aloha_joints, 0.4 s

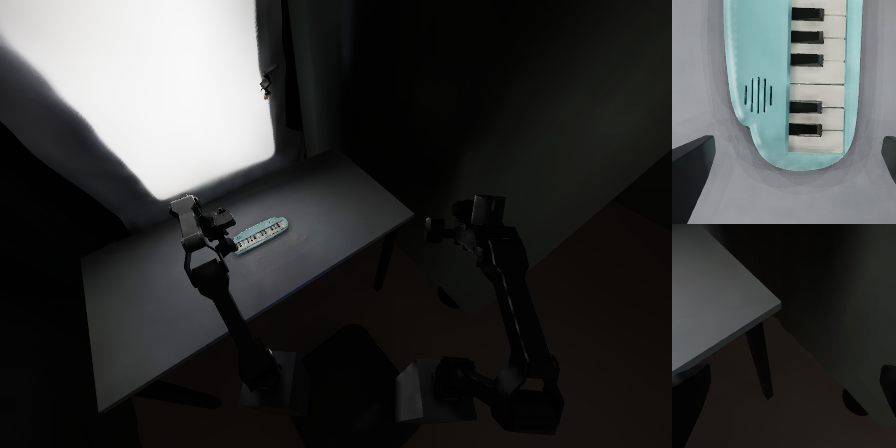R joints -1 70 75 -44 0 1, 353 -256 280, 77 -1 -64, -2 -100 -1, 86. L joints 35 137 124 -76 21 85, 421 470 60, 22 -27 -94, -77 -63 0, 86. Camera -112 38 863, 62 4 -78, 5 -100 -1
[0.607, 2.390, 2.167, -1.319, 0.359, 1.488, 1.00, -0.019, 1.219, 1.302, -0.773, -0.006, 0.010, 1.00]

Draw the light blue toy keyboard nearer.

[0.613, 2.389, 2.167, -1.332, 0.356, 1.511, 1.00, -0.019, 1.219, 1.302, -0.773, -0.006, 0.010, 1.00]
